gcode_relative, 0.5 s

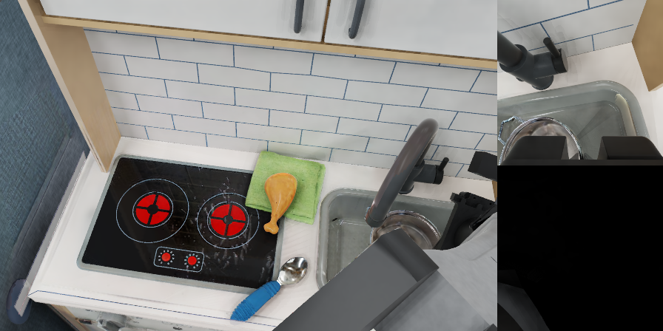R 390 -329 72, 61 4 -79, -16 -97 -17, 5. Camera 95 -108 679, 55 8 -83, 15 -99 0

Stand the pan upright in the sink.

G91 G1 X-3.4 Y16.3 Z-34.4 A2.4 B2.1 C0.7 S0.0
